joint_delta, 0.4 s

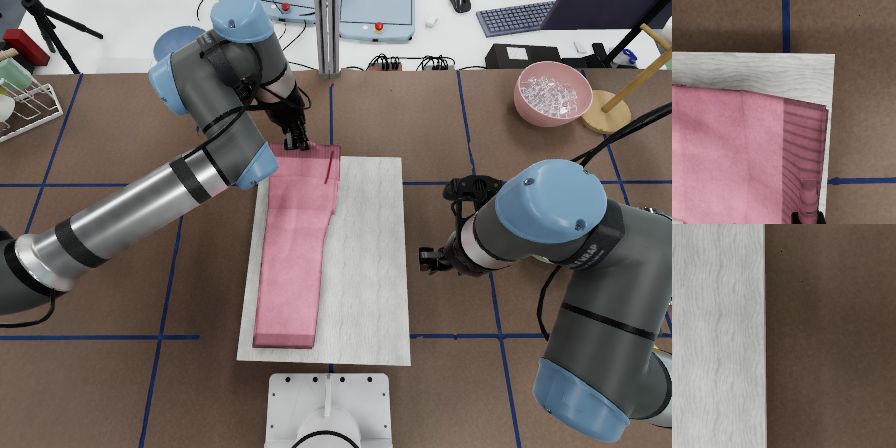R joints 29 -69 131 -111 109 71, 314 -216 220, 0 0 -100, -4 -100 0, 52. L joints -46 -146 -71 -100 -127 -149, 614 55 174, -1 -19 -98, 100 -2 0, 12. Camera 193 -18 797, 34 0 -94, -1 -100 0

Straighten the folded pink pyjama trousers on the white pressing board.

L458490330704469543488
